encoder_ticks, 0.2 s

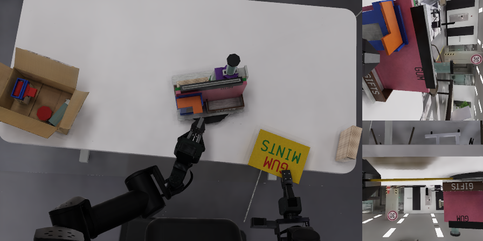R joints 2 -43 61 -71 33 17 -57, 316 -294 42, 98 18 -11, 10 2 99, 3. L joints -13 18 -66 -70 24 -21 39, 430 -1 113, 95 -24 -21, -26 -97 -2, 0. Camera 130 17 1420, 22 3 -97, 14 -99 0
2075,1561,2747,1246,2421,2247,1398,3,1906,2249,1299,1249,2323,1809,2494,0

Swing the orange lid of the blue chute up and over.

2073,1563,2748,1250,2423,2243,1395,0,1892,2200,1323,1382,2329,1712,2450,0
